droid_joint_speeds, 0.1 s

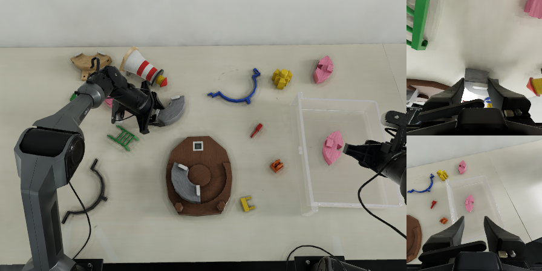R joints -18 57 -48 1 51 -1, 242 -379 231, 53 -18 -83, -32 -95 1, 40. L joints -9 133 -98 -35 58 -83, 445 116 27, 2 -49 -87, 100 3 0, 45. Camera 9 -10 834, 42 -1 -91, -1 -100 0

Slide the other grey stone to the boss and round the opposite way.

[0.00, 0.00, 0.00, 0.00, 0.00, 0.00, 0.59, -0.11, -0.22, -0.16, 0.19, 0.07, 0.19, 0.66]
